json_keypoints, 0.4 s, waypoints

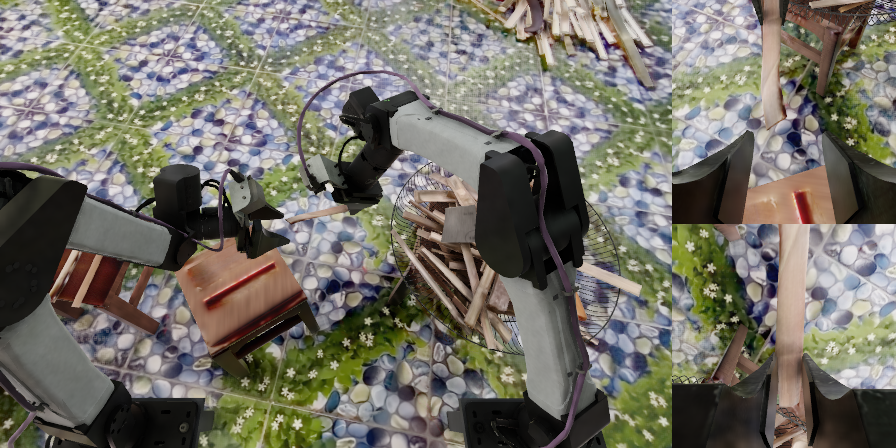R 396 -36 373, -16 46 -88, 95 32 0, 18. L 339 103 387, 27 -92 -29, -96 -28 0, 55. Camera 23 4 986, 47 -1 -88, 0 -100 2
{"right": {"points": [414.6, -91.2, 478.3, 377.8, -42.4, 373.3, 414.2, -30.1, 373.3]}, "left": {"points": [306.6, 212.8, 422.1, 302.9, 92.1, 387.3, 374.8, 113.2, 387.1]}}

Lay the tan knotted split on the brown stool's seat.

{"right": {"points": [414.7, -91.3, 481.3, 387.4, -39.4, 376.2, 406.3, -33.0, 376.3]}, "left": {"points": [319.6, 182.3, 423.7, 322.1, 62.5, 385.4, 392.8, 87.4, 385.6]}}
